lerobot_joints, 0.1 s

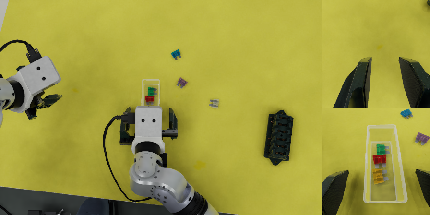R joints -27 0 38 -14 46 45 -70, 306 13 21, 83 4 -55, 5 -100 0, 79. L joints -59 79 -42 1 -41 43 -54, 320 199 94, 33 -44 -83, -84 -54 -4, 31. Camera 106 -26 992, 21 2 -98, 8 -100 0
{"right_j1.pos": -27.4, "right_j2.pos": 0.3, "right_j3.pos": 37.9, "right_j4.pos": -14.2, "right_j5.pos": 45.9, "right_j6.pos": 45.3, "right_j7.pos": -69.9, "right_grip.pos": 99, "left_j1.pos": -58.7, "left_j2.pos": 79.3, "left_j3.pos": -41.8, "left_j4.pos": 1.1, "left_j5.pos": -41.2, "left_j6.pos": 42.9, "left_j7.pos": -54.0, "left_grip.pos": 38}

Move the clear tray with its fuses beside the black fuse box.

{"right_j1.pos": -27.5, "right_j2.pos": 0.2, "right_j3.pos": 38.0, "right_j4.pos": -14.2, "right_j5.pos": 45.9, "right_j6.pos": 45.2, "right_j7.pos": -69.9, "right_grip.pos": 95, "left_j1.pos": -58.7, "left_j2.pos": 79.3, "left_j3.pos": -41.8, "left_j4.pos": 1.1, "left_j5.pos": -41.2, "left_j6.pos": 42.9, "left_j7.pos": -54.0, "left_grip.pos": 39}
